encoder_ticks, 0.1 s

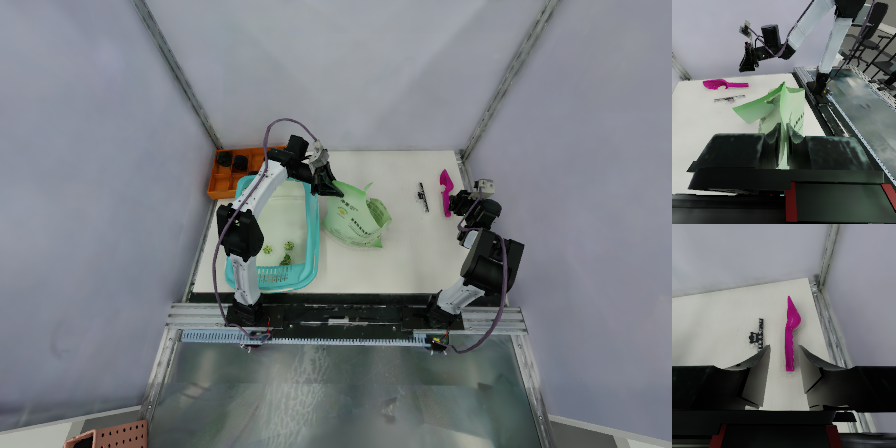R joints -27 95 37 45 -26 1, 422 -440 128, 98 -2 -20, -4 -99 -12, 44. L joints -20 117 112 -61 83 60, 341 4 280, -30 -95 -11, -95 29 10, 9. Camera -162 -7 970, 49 3 -87, 2 -100 -3
1741,3127,2470,2557,1754,2056,44,1816,3375,3321,1353,2994,2734,9

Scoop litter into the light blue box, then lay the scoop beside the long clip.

1741,3127,2470,2557,1754,2056,44,1815,3381,3318,1362,2985,2746,0
